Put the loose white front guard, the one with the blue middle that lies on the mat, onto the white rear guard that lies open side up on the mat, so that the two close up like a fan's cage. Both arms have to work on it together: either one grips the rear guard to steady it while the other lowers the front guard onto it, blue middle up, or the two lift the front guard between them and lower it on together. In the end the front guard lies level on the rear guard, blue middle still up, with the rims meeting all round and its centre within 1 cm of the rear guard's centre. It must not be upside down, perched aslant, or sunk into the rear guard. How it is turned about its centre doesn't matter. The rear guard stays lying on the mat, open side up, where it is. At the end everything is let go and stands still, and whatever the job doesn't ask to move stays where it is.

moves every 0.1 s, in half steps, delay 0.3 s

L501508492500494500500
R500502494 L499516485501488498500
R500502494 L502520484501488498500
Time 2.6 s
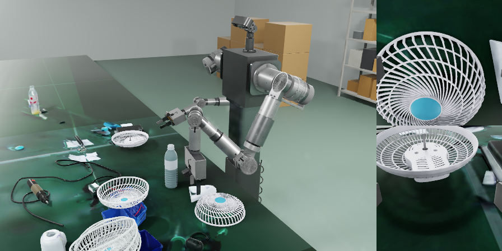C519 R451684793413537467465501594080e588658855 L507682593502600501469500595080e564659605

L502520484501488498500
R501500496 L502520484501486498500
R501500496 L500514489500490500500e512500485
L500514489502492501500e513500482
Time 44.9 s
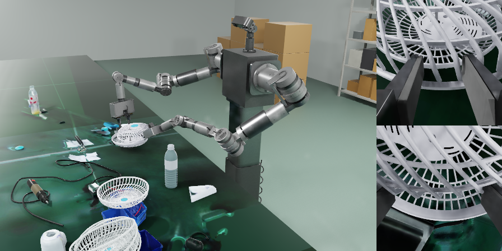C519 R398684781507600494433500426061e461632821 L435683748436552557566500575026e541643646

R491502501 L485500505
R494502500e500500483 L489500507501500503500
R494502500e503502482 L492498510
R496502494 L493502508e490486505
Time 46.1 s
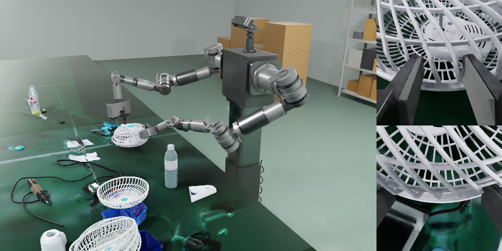C519 R393685784506600495433500426061e460630818 L430685751435550557566500575026e537637650

R500502496 L496500505e490486498
R500502496 L499500504e488484498
R499500497500502500500 L496498500
R499500497 L496498505
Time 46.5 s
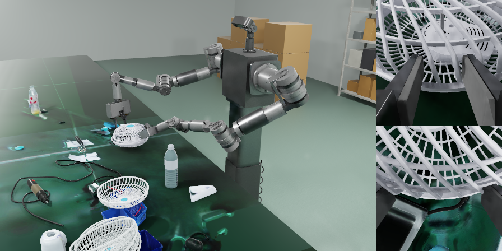C519 R392686785506600495434500425061e460630816 L429685752434549557565499576026e536636651

R499502497 L496500505
L496500505
R501500498e504502484 L496498505
R499502497e503502482 L497498503
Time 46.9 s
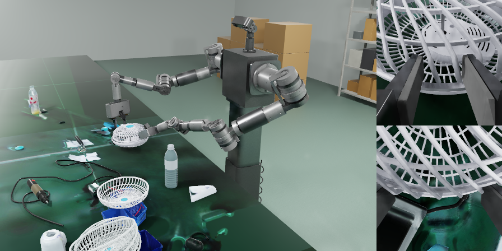C519 R391686785505600495433500426061e460630816 L428685752434549556565500576026e535634651

R502502490
R504500495
R504500495
R502500494
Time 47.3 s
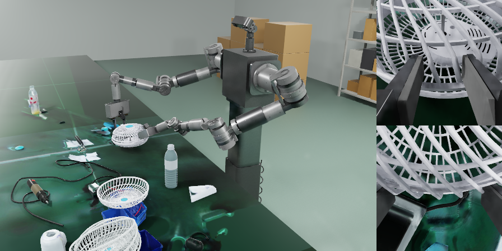C519 R391686785505600495433500426061e460630814 L428686752434549557565500576026e534632651

R503500497
R504500495
R502500494
R503500497
R504500495
R502500494
R503500497
R504500495
R502500494 L499498502
R503504497500500500495 L499498504
R503506497500500500495 L499498504
R503508497501502498494
R503506497501502498495
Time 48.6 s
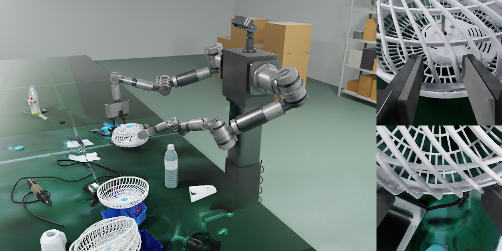C519 R391686785505600495433500425060e460630814 L428686752434549556565500576026e533632652

R502504494 L499498502501502503500
R502504494
R503506497
R503506497 L499500502
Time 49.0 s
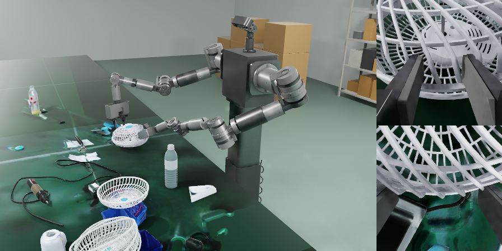C519 R390688786505600496433501426056e460630814 L427686752434549557565501576026e533631652

R503504497e505504487 L499500502
R501502496e506504485 L499498504
R503504493 L499498504
R501504496 L497500503
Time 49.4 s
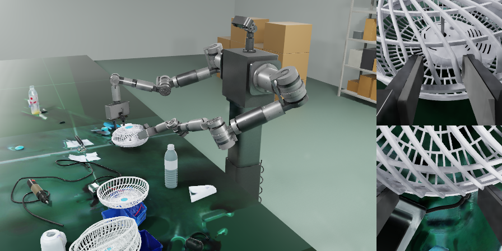C519 R390689786505600497433501426055e460630813 L427686753434548557566501575026e533631652

R501504498 L499500504502502501500
R501504498 L497500501e499498502
R501502498 L497500501
hold
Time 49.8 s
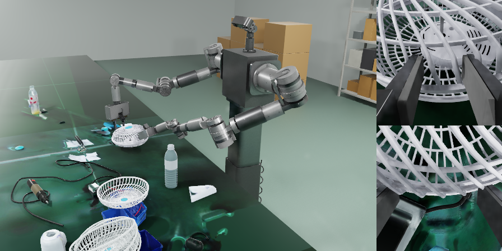C519 R390689786505600496433501425055e461631812 L427686753434548558565500576026e532630652

R503502497
R503502497
R501500496
R501500496 L500498504
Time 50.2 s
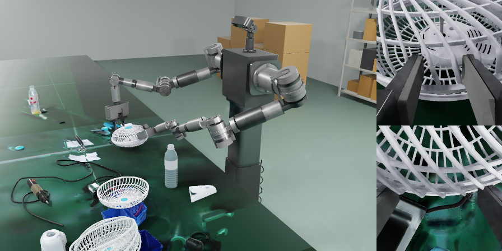C519 R390690786505600496433501426055e460630812 L427686753434548558566500575026e532629652

R503500497
R503500497
R503500497
R504500495
R502500494
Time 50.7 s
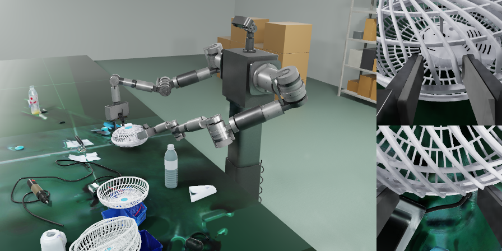C519 R390690786505600496433501426055e460630812 L427686753434547558566500575026e531628652

R501500496
R503500497
R504500495
R504500495
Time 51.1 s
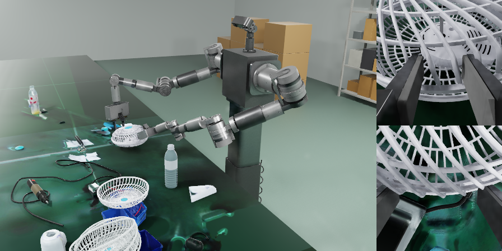C519 R390690786505600496433501426055e460630812 L426686753434547558566500575026e531628652

R500502500
R496502505
R496500505 L500500504
R496500505 L501504503
R496500505 L502506501
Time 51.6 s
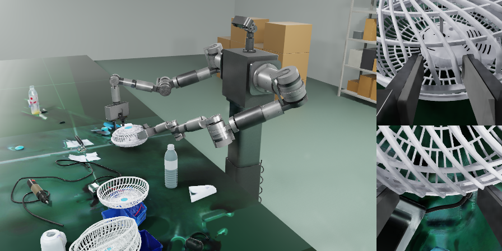C519 R390690787506600496433501426055e460630812 L427686753434547558566500575026e531628652

R497500503 L502506501
L501506498
L501506498
R499500502 L503506499
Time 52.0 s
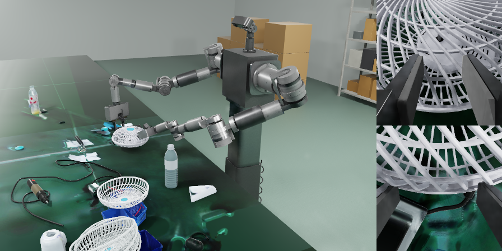C519 R390691787507600495433501426055e460630812 L427686754434547559566500575026e531628653

L503506499
Re504502489 L501506498
Re505502487 L501506498498502499500
R503502493 L501504498
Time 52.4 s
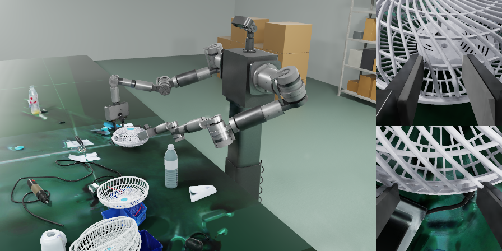C519 R390691787507600495433501426055e460629812 L427687754434547559567500575026e532629653

L499504497
L501504498
L501504498
L501506498
